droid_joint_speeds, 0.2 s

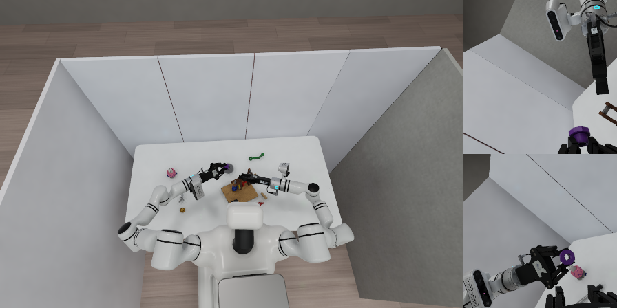R joints 9 97 -102 -84 122 59 -43, 345 -43 269, 33 93 -18, 58 -34 -74, 35. L joints -18 -87 -56 -81 -157 36 -7, 403 46 266, 50 -86 -13, -51 -17 -84, 17. Camera -120 43 1356, 48 -3 -88, -4 -100 1

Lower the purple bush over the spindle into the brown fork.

[0.00, 0.00, 0.00, 0.00, 0.00, 0.00, 0.00, 0.42, 0.11, -0.14, -0.03, 0.02, -0.08, 0.09, 0.02, 1.00]
